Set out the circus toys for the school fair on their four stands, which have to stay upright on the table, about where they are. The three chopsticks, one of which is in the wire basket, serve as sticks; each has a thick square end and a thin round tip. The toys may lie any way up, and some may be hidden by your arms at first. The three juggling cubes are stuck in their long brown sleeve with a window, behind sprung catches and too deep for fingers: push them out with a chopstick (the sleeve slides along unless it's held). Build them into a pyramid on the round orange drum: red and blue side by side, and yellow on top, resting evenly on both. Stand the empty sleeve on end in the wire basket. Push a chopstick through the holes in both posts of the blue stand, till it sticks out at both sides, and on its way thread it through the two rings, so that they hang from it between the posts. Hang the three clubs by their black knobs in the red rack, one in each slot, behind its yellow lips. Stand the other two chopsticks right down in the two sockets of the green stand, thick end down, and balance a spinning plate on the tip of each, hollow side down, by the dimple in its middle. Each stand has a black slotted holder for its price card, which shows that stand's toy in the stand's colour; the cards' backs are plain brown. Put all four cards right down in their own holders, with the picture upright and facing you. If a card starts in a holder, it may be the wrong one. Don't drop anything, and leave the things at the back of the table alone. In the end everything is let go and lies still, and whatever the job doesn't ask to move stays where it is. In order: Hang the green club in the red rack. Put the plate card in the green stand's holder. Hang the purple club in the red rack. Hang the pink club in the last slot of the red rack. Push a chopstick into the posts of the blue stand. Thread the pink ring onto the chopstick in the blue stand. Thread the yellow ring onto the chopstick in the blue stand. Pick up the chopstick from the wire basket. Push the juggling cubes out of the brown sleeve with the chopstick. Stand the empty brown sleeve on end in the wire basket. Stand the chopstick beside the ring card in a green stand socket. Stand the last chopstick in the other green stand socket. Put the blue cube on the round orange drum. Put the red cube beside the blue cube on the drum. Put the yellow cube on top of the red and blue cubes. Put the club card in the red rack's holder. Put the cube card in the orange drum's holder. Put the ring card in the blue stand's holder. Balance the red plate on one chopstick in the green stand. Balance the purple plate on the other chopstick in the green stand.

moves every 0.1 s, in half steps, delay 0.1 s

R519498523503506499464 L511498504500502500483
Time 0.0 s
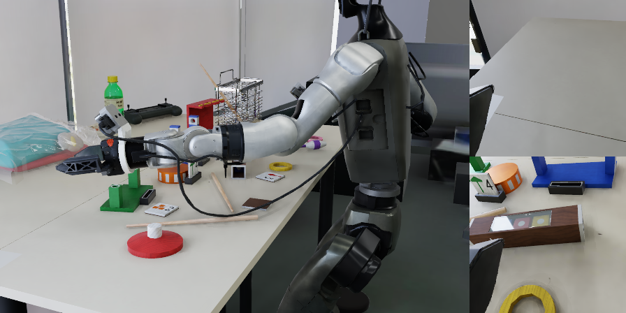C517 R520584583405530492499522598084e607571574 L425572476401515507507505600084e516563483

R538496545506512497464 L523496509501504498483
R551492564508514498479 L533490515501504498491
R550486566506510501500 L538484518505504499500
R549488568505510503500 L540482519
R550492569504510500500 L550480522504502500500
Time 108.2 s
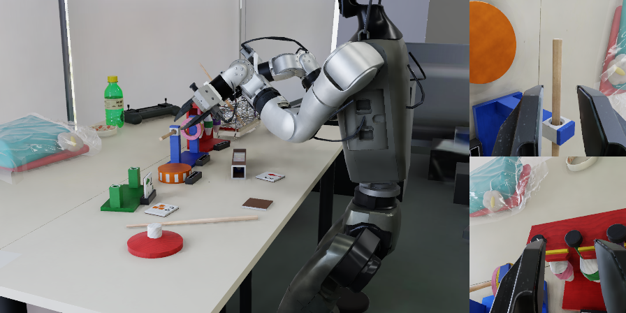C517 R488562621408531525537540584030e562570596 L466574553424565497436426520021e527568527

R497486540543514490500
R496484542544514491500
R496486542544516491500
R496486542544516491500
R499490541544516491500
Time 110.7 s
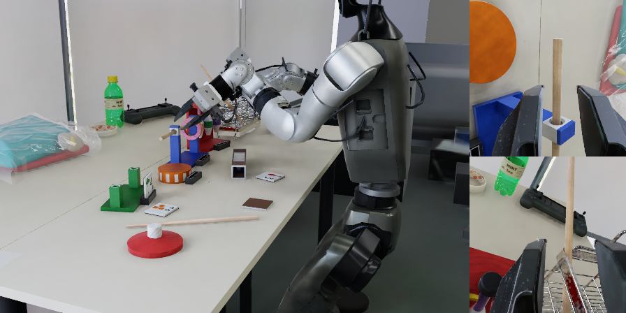C517 R487559637425506566555451568030e564564602 L466574553424565497436426520021e527568527

hold
hold
R490500510
R478500522
R472502528500502500500
R474508524
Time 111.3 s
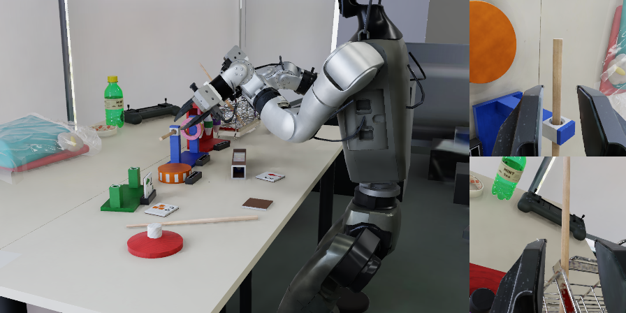C517 R485558640425505566556452567030e562563602 L466574553424565497436426520021e527568527

R477510519
R481510512
R483508509
R483508506
R483506506
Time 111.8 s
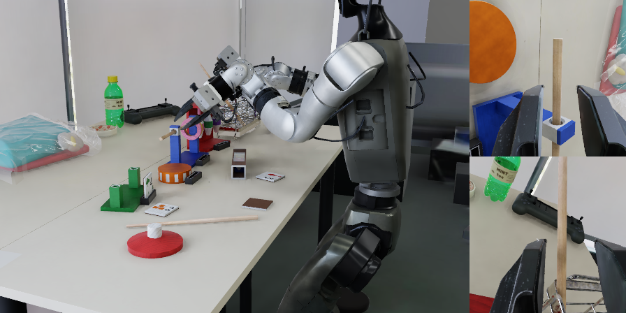C517 R481559644426505567557451567030e558561602 L466574553424565497436426520021e527568527

R486506504
R489506503
R487504502
R489502498
R493504496
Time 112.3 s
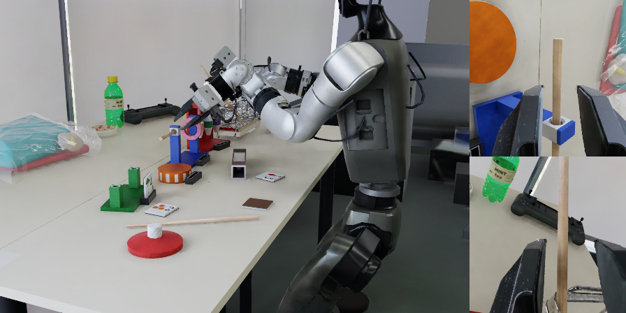C517 R479559646426506567557451567030e555560602 L466574553424565497436426520021e527568527

R495504493
R495502493
R495504493
R495504493
R496502495
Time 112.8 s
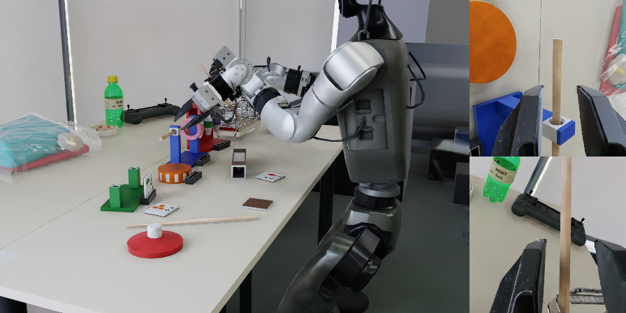C517 R478560646426506567556451567030e555560602 L466574553424565497436426520021e527568527

hold
hold
hold
R498498499500500500470
R500498500500500500470
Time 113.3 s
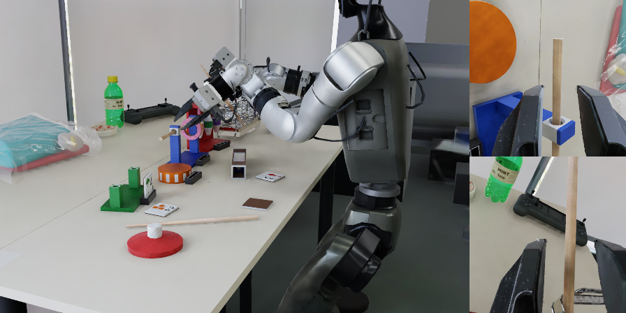C517 R478560646425506566556451567023e555560602 L466574553424565497436426520021e527568527

R500500500500500500485
hold
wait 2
R497492498 L482494476491498511500
R492484498 L461488452482494522500
R494486499 L468488460486494520500
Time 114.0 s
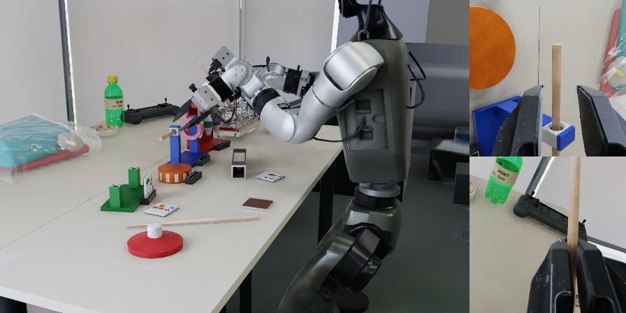C517 R478559646425506566556451567005e554559602 L464574551422563494438425521021e527568526

R494482499 L468482460484496523500e504510489
R494480499 L463480448478494529500e506514482
R494482499 L470484452482494522500
R496478500 L472478453479496525500
R496474500 L470476448475496527500
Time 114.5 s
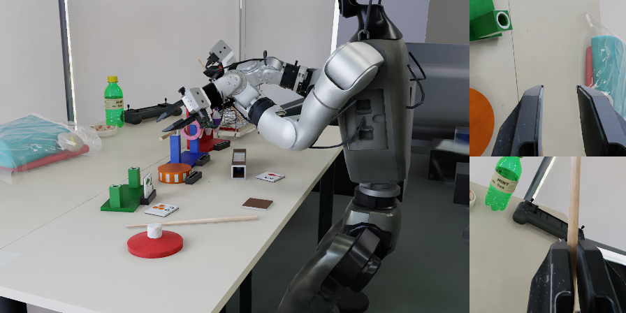C517 R476555645425506566556451567005e552557602 L457572541413547484450419529021e526571521

R496468500 L469470438469496533500
R496470500 L472468444466498534500
R496470500 L477468447465500533500
R496472500 L482468452464502530500
R497472498 L486468457464504530500
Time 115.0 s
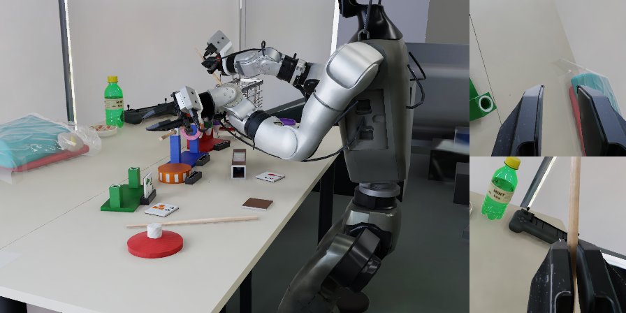C517 R475548645426505567556451567005e550554603 L450567528406522474467419548021e525574512

R496472500 L490468462464504530500
R496472500 L494472466463504527500
R496474500 L498472468462506526500
R496472502 L500474472461506524500
R495466501 L502476476459508522500e513508461
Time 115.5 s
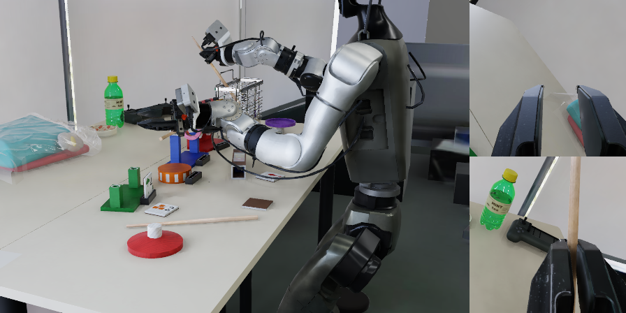C517 R473541645425505566556451567005e548550603 L448563520403496476485432571021e526576502

R493458500 L505482480460508521500e515506462
R490454501 L506484478458508520500
R487442502 L508484479459508518500
R486434501 L510490487459510515500
R485446494491488499496 L512494491460512514500
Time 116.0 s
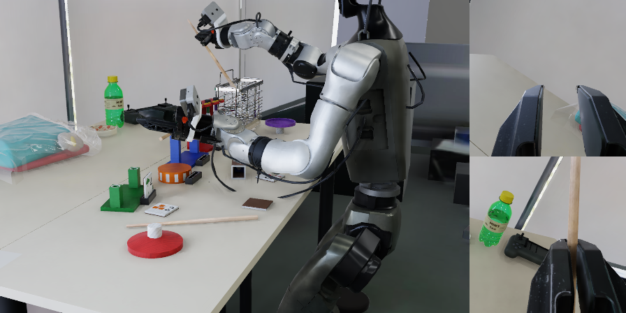C517 R470529644425504565556452567005e544542602 L450561516403478488499456590021e529577492

R486462487485476503496 L515498490458512513500
R482474467481466505496 L522500490458514508500
R477474445479460509496 L530500488459516506500
R475476428478460510496 L548496493470518492500
R477478417480460511496 L564490498482518480500
